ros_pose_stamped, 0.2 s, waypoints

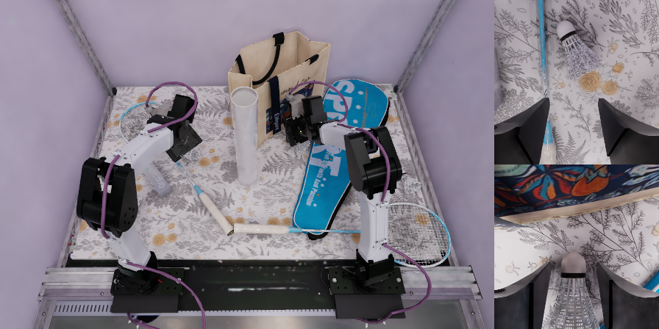R 507 -144 22, 62 33 -71, 47 -88 0, 51. L 389 223 110, 48 22 -85, 61 -78 15, 52. Camera -178 9 961, 51 1 -86, 0 -100 -2
right_pose: {position: {x: 0.5066, y: -0.1443, z: 0.0215}, orientation: {x: -0.898, y: -0.221, z: -0.369, w: 0.094}}
right_gripper: {position: 0.0509}
left_pose: {position: {x: 0.3885, y: 0.2227, z: 0.1102}, orientation: {x: -0.902, y: -0.333, z: -0.275, w: 0.021}}
left_gripper: {position: 0.0521}

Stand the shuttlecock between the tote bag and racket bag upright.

right_gripper: {position: 0.0505}
left_pose: {position: {x: 0.3900, y: 0.2345, z: 0.1066}, orientation: {x: -0.898, y: -0.415, z: -0.146, w: 0.016}}
